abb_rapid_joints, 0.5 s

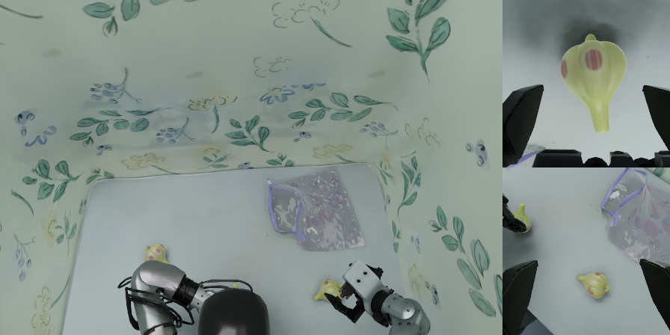R joints 44 -70 -100 -41 76 68 59, 160 -215 263, 53 47 -71, 66 -75 0, 82. L joints -92 40 -102 -45 33 23 -80, 163 27 60, 20 0 -98, 13 99 2, 80. Camera 17 -23 1070, 48 -1 -88, -4 -100 -2
T_ROB_R: MoveAbsJ [43.7,-69.9,-100.3,-41.2,75.8,68.3,59.3], vmax, fine, tool0;
T_ROB_R: g_MoveTo 81.8;
T_ROB_L: MoveAbsJ [-91.5,39.6,-101.7,-44.6,33.3,23.4,-79.8], vmax, fine, tool0;
T_ROB_L: g_MoveTo 79.6;

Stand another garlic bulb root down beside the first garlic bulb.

T_ROB_L: MoveAbsJ [-103.4,62.0,-97.4,-55.8,20.6,24.7,-80.9], vmax, fine, tool0;
T_ROB_L: g_MoveTo 80.4;
